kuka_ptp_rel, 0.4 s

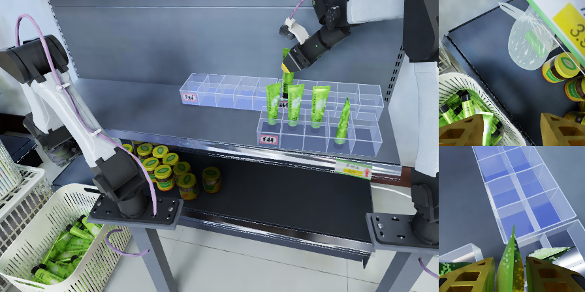R joints 23 115 95 -33 -30 -29, 438 -33 607, 28 66 -69, 89 -44 -6, 19. L joints 61 122 45 25 21 5, 253 640 389, 60 32 -74, 67 -70 24, 40. Camera -416 1 1016, 75 17 -64, 16 -98 -8

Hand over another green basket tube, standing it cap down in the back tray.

R: PTP_REL {A1 -0.58, A2 0.08, A3 0.41, A4 -0.81, A5 0.08, A6 -0.86}
R: GRIP(0.0)
L: PTP_REL {A1 -0.23, A2 6.66, A3 4.15, A4 -4.59, A5 -3.62, A6 -3.11}
L: GRIP(38.9)
